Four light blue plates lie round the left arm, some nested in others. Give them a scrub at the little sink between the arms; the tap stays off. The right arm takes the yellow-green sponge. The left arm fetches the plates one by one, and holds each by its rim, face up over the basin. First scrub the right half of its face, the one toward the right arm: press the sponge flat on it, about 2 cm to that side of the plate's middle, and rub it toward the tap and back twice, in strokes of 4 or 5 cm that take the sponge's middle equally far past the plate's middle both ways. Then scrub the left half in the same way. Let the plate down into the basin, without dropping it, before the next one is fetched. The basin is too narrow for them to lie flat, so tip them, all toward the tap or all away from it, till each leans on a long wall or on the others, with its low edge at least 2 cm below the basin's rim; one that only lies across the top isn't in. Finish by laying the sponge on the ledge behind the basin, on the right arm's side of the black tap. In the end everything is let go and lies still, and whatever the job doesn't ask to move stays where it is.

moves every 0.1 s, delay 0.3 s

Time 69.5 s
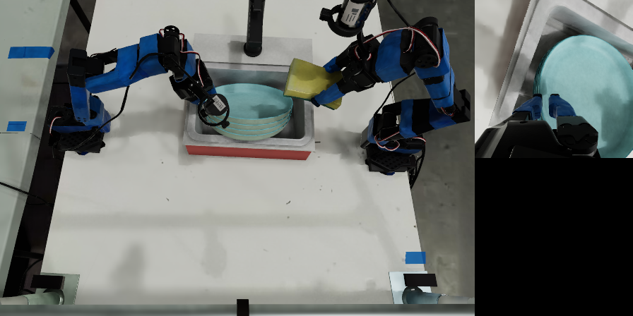C570 R534618324438577515524500597043 L488644331526596501410525465012

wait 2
R498506513499507497500 L496498500
R496513526499514495500 L493495499
R497521539498520493500 L492489499500500498500
R497526546498522493500 L492483499500500495500
R499531552497524494500 L490483498501503493500
R500533554497523496500 L488485496502507492500
R501535552498521498500 L486489494503510492508
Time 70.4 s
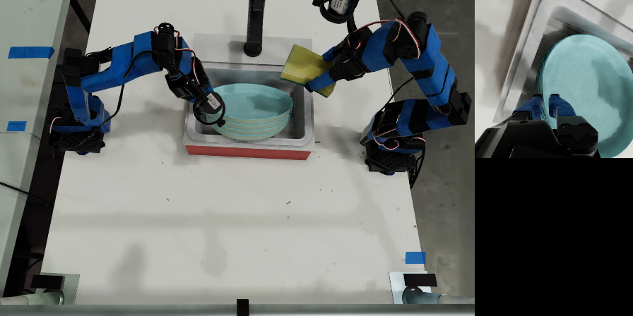C570 R534625338449581528547499588043 L486639330531595501411529466012

R501535549498520500500 L485491493504511491508
R501533540499515501500 L483494492504512490512
R500531533500510501500 L482496492505513490508
R500525517500506501500 L482498492505513490510
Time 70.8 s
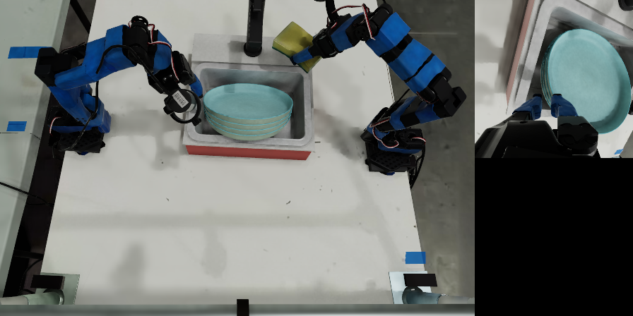C570 R534636357460583539569499573043 L481635328539592501411538475016

R500520504 L483499491505513489507
R499513500 L485501492505512489507
R499509500 L486502493504511489500
R499506500 L489502494503509491500
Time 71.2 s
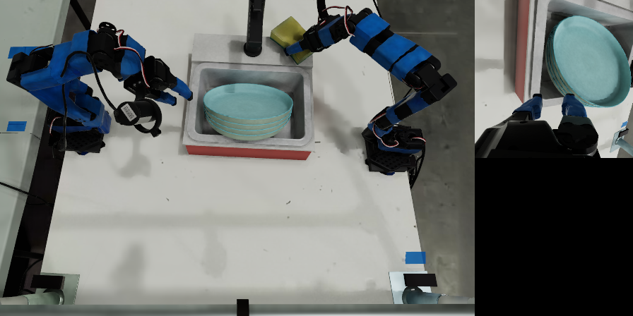C570 R534647368463582545577499564043 L473633324553585498415553497030

R499505500 L491502495503507492500
R499503501499500500526 L495502498502504496500
R499503500499500500526
R499502500500500500518
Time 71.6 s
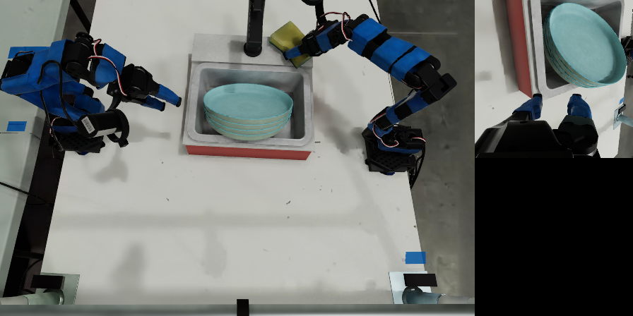C570 R534649368463582545577499564043 L469634322562578495422562510034

R499502501
hold
hold
hold
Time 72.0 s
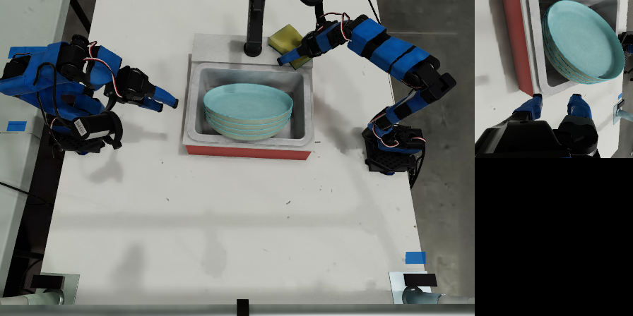C570 R534649368463582545577499564068 L468634322564577494424564512034

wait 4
R501494501
R502489502502499500500
R502483503
R503477502
R502476487500497500500
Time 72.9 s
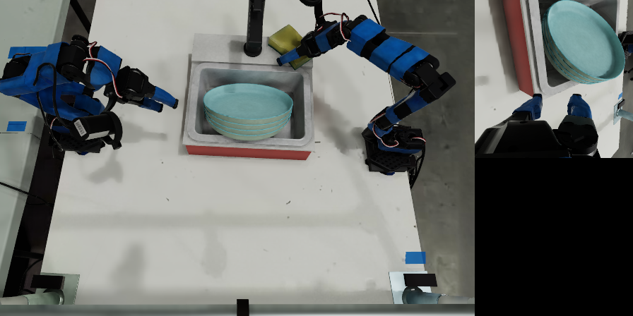C570 R534649368464582544577499564068 L468634322564577494424564512034

R502477472499494500500
R502474461501491503500
R504474454502488504500
R506478451502486505500
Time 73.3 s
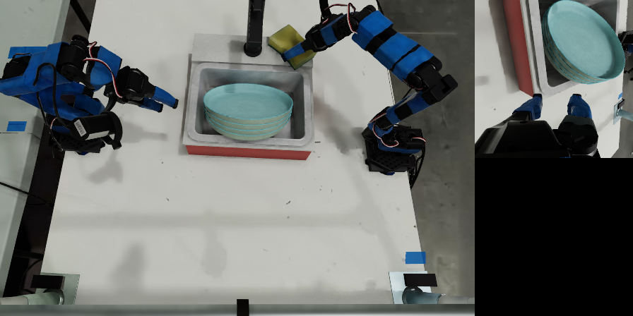C570 R536642364464583542576499566068 L468634322564577494424564512034

R505480451503485507500
R505484457502485507500
R505487464502486508500
R503494480501492505500
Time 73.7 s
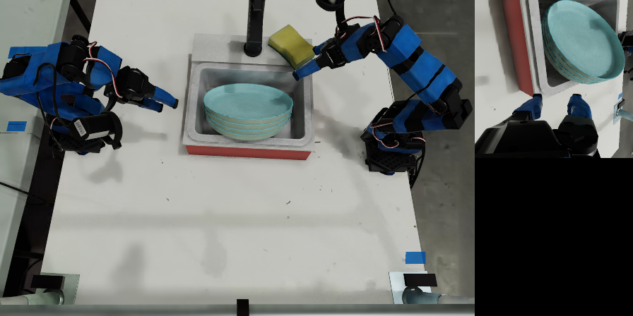C570 R537632345452580537562502578068 L468634322564577494424564512034

R502498492501497502500
R501500498
R501499498
R501499498
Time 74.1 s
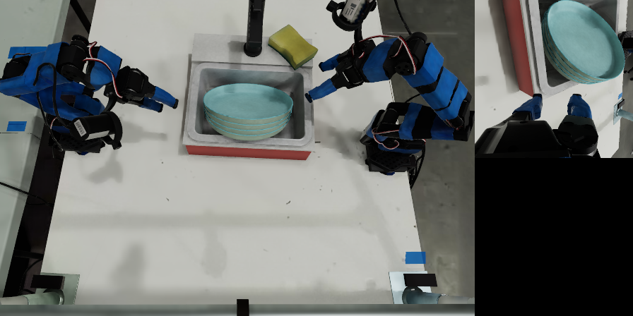C570 R538629337443575532553504585068 L468634322564577494424564512034

R501499498
hold
hold
hold
hold
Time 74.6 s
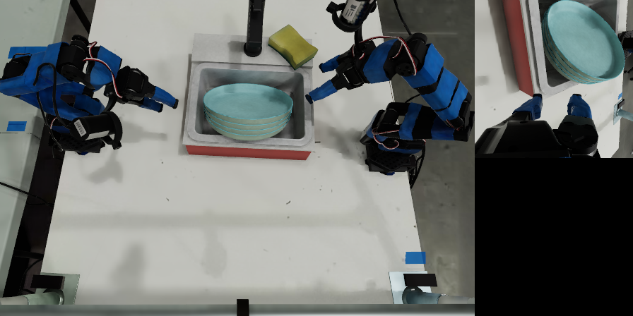C570 R538629336442575532553504585068 L468634322564577494424564512034

hold
hold
hold
hold
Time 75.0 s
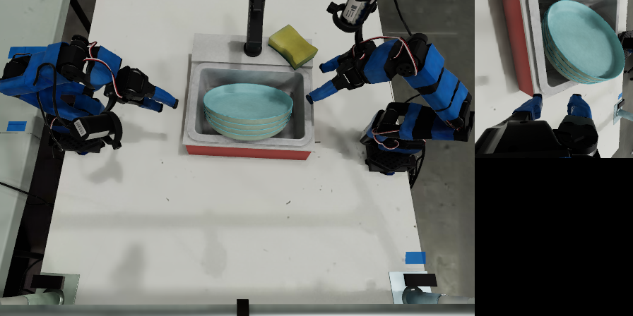C570 R538629336442575532552504585068 L468634322564577494424564512034

hold
hold
hold
hold
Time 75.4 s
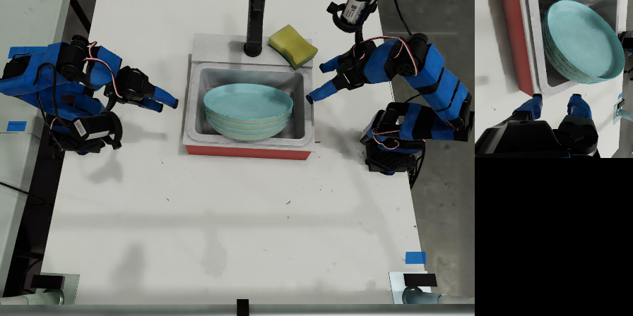C570 R538629336442575532552504585068 L468634322564577494424564512034

hold
hold
hold
hold
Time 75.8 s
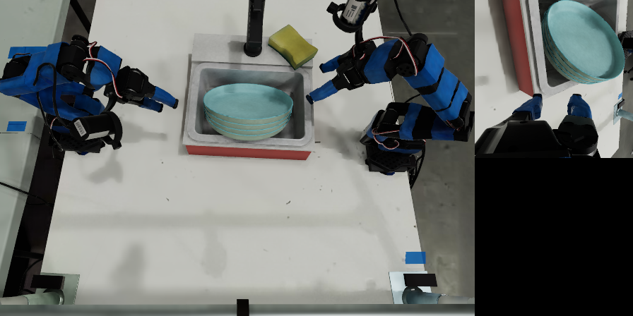C570 R538629336442575532552504585068 L468634322564577494424564512034

done
